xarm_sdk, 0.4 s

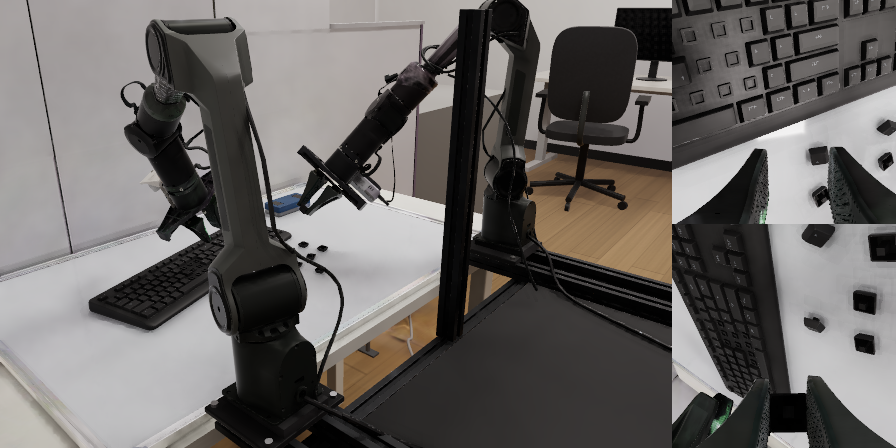R 273 -55 126, 41 53 -74, -82 -13 -55, 16. L 352 116 109, 11 -46 -88, 11 -87 47, 26. Camera -427 667 480, 61 -70 -36, -75 -66 0
right.set_servo_cartesian([272.7, -55.4, 126.1, -143.2, 22.6, -65.2])
right.set_gripper_position(133)
left.set_servo_cartesian([352.4, 116.4, 109.4, 151.7, -2.6, 8.7])
left.set_gripper_position(219)

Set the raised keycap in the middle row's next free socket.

right.set_servo_cartesian([292.4, -34.8, 147.1, -148.3, 42.6, -65.7])
right.set_gripper_position(78)
left.set_servo_cartesian([333.0, 88.6, 147.8, 135.0, -6.9, 6.5])
left.set_gripper_position(229)
